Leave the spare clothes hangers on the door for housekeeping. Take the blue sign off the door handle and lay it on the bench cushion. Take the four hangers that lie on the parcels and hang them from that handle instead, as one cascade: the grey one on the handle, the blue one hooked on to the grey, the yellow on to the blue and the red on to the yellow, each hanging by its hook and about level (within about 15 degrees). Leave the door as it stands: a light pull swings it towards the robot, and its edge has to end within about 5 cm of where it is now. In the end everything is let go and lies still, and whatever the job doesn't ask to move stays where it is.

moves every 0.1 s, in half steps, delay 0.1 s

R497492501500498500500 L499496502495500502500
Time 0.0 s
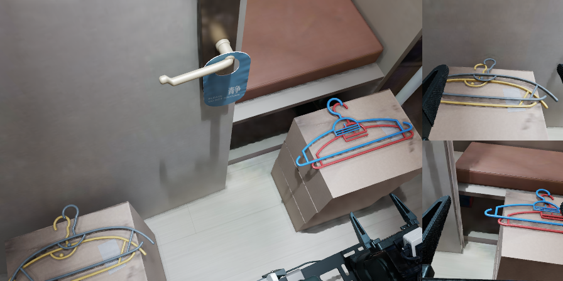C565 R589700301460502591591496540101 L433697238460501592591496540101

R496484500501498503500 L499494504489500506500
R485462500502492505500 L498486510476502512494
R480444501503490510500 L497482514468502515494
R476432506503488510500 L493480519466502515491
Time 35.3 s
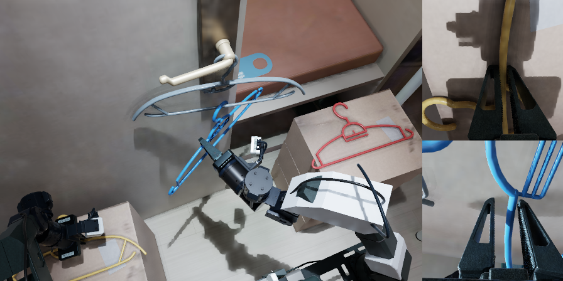C565 R492699340433501574514598511021 L410756288517598505528500404006

R512500485 L504446491
R515496484499500497500 L501434492
R510496487 L498448499
R514494482 L498474499
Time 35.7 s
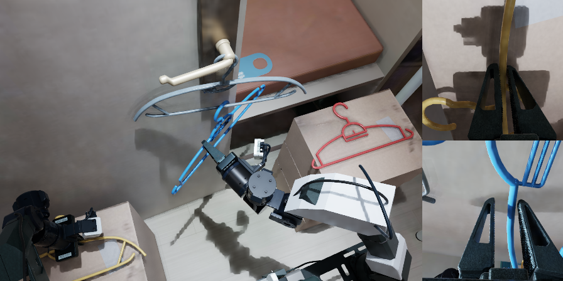C565 R494699338433502574515598510021 L411747287517598505528500404006

R518498477 L498490499
R519498475498500499500
R516496481
R513496484
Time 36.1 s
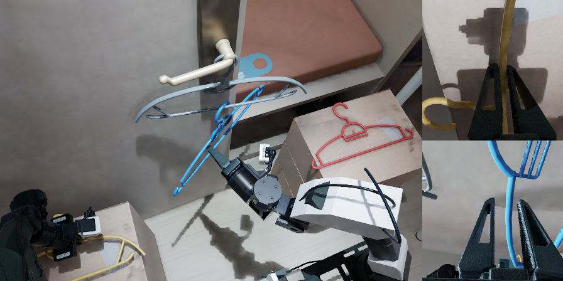C565 R497699334433504574516598509021 L411747287517598505528500404006

R512498485
R510498485498498499500
R510498487
R510496487
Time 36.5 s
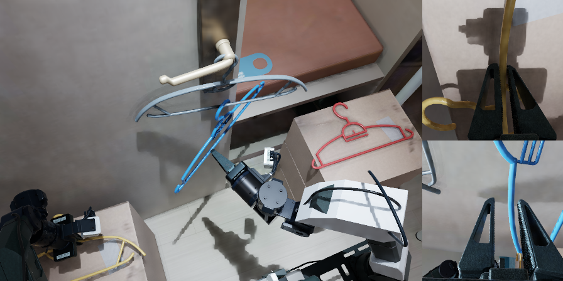C565 R499699332433504574516598509021 L411747287517598505528500404006

R506498491
R502498494
hold
hold
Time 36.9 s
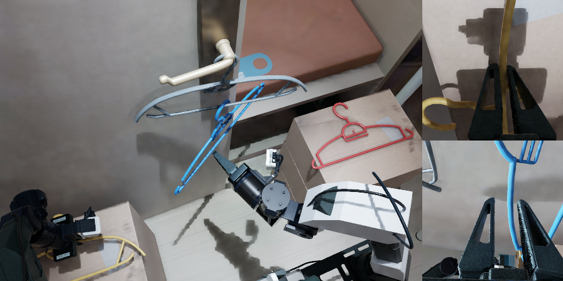C565 R500699331432505573516598509021 L411746287517598505528500404006

hold
R507502505500500496500 L516496502503502503495
R515506512499500491500 L533492504504506506495
R528508522497498486500 L557486508507510509495
R536512529497498481500 L574484510510512513495
R541508533498498482500 L578484509510514513495
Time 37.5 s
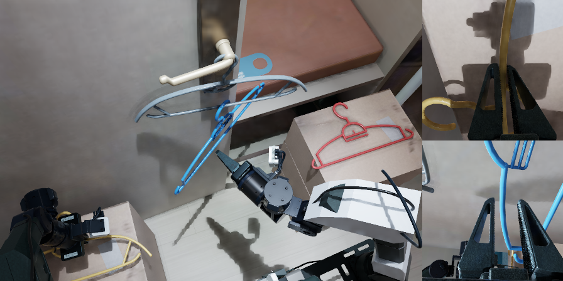C565 R504701334432512572524597507021 L419744288511599509524506403006

R542510534499498480500 L578486509510514513495
R544514537497498480500 L577488511510514513495
R545514537495498479500 L582490511512514513495
R531506525499500487500 L553494506508510507495
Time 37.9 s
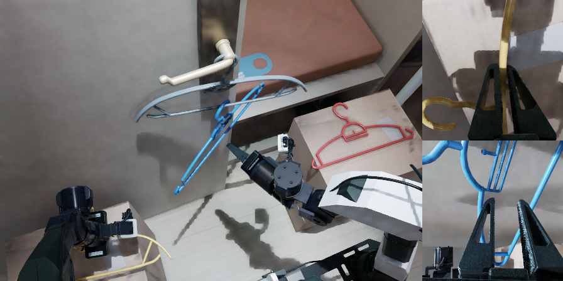C565 R510704339432521570536593507021 L432742290504599514516513402006

R532504523498498488500 L553498506508510507495
R535512525498494482500 L560500511511508511495
R547514538497498480500 L584500512513514511495
R530506527498500488500 L555500507510510508495
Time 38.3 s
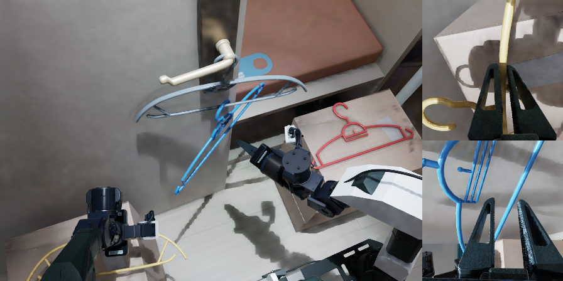C565 R518707344433532567548587506021 L445741292497598521508521403006

R531506525498500488500 L553502508510510508495
R536514527498496484500 L559504513513508510495
R546516536497496481500 L581506517515514510495
R531506525498498488500 L553506508509510506495
